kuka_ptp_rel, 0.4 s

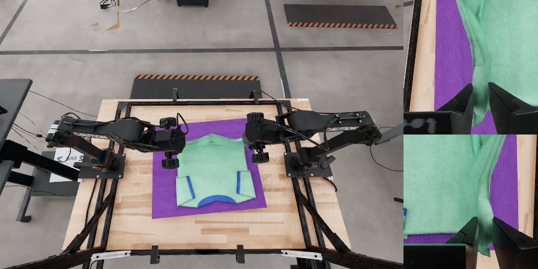R joints 5 76 79 -67 18 -11, 35 -158 258, 29 43 -86, 93 9 36, 11. L joints -7 88 88 -63 -23 -1, 22 96 257, 34 -45 -83, -94 -7 -35, 12. Camera -253 8 928, 42 0 -91, -1 -100 -1

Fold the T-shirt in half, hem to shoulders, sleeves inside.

R: PTP_REL {A1 6.38, A2 0.73, A3 0.80, A4 -2.18, A5 3.99, A6 5.32}
R: GRIP(0.0)
L: PTP_REL {A1 -4.96, A2 2.04, A3 2.25, A4 -2.47, A5 -3.51, A6 -3.49}
L: GRIP(0.0)
